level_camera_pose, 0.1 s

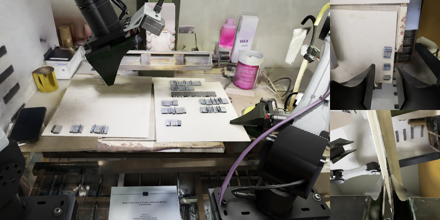R 201 409 502, -95 13 28, 8 98 -21, 8. L -100 263 474, 39 92 0, 3 -1 -100, 34. Camera 416, 3 60 80, 100 -4 0
R550602375405513528508598479008 L475566368539592500503499400034

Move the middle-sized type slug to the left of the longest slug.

R551601382407511536504598481000 L470564365537593499500499400032
